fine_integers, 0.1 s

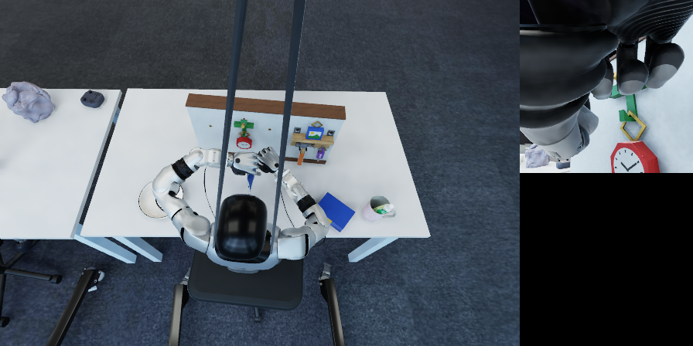R 348 10 177, 9 86 -50, 43 41 80, 16, tips -41 78 127, -38 107 127, -32 75 77, -47 78 73, -57 81 60. L 256 11 232, 7 -13 -99, 1 -99 13, 38, tips 12 72 133, 10 124 131, 14 81 76, 29 84 75, 42 84 66. Camera -196 -47 1057, 48 3 -88, 9 -100 2
34760,1048,17743,-6490,-25164,-14947,1599,-4101,7790,12705,-3845,10730,12682,-3246,7506,7731,-4723,7801,7307,-5705,8078,6001,25646,1137,23234,30095,159,1072,3826,1176,7235,13308,983,12374,13118,1391,8148,7645,2909,8388,7476,4237,8446,6622

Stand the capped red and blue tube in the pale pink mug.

34760,1048,17744,-6490,-25163,-14948,0,-4097,7772,12716,-3845,10734,12684,-3243,7508,7727,-4723,7801,7307,-5702,8080,5992,26049,1659,24286,30019,208,1078,4234,1183,7261,13299,990,12341,13115,1391,8149,7645,2909,8388,7478,4237,8447,6621
